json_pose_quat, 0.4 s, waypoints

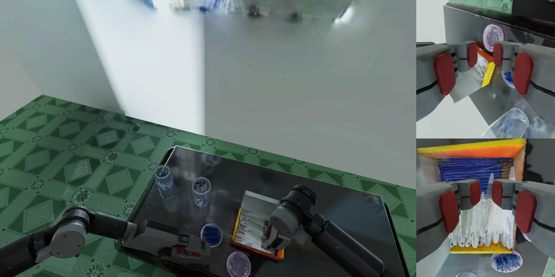R 323 -251 35, 1 -1 -100, -92 38 -1, 24. L 251 12 158, -3 -77 -64, 2 64 -77, 32. Base. Camera 81 0 927, 67 0 -74, 1 -100 1
{"right": {"position": [0.323, -0.251, 0.035], "rotation": [0.002, -0.556, 0.831, -0.005], "gripper": 0.024}, "left": {"position": [0.251, 0.012, 0.158], "rotation": [0.010, -0.017, -0.905, 0.426], "gripper": 0.032}, "base": [0.000, 0.000, 0.000]}

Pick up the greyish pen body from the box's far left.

{"right": {"position": [0.332, -0.243, 0.050], "rotation": [0.015, -0.550, 0.835, -0.011], "gripper": 0.012}, "left": {"position": [0.250, 0.011, 0.158], "rotation": [0.010, -0.016, -0.905, 0.426], "gripper": 0.034}}
